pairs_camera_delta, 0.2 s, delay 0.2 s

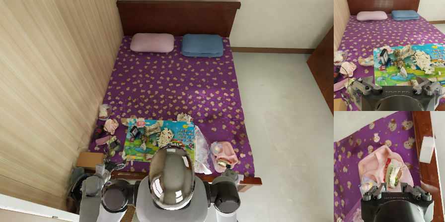R 481 456 1543, 20 5 98, -13 99 -3, 32. L -310 299 1254, 24 -31 92, 97 18 -19, 102. Camera 1712, -2 -56 -83

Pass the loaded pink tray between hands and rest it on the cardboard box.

R: position x=+10 y=+26 z=+44 rotation rx=-5.1 ry=-9.1 rz=+6.9 grip=+21
